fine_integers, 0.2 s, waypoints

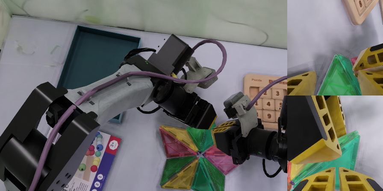R 278 -139 40, 29 72 -63, 70 -61 -37, 4. L 309 -102 40, -14 -69 -71, -45 -60 66, 50. Camera 56 -2 817, 35 4 -94, 11 -99 0
27848,-13935,3997,-22342,-8062,-7488,372,30862,-10221,4019,22820,-6220,682,5007

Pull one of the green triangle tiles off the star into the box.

27802,-13975,3994,-22354,-8034,-7479,432,30839,-10213,4080,22799,-6211,658,1266
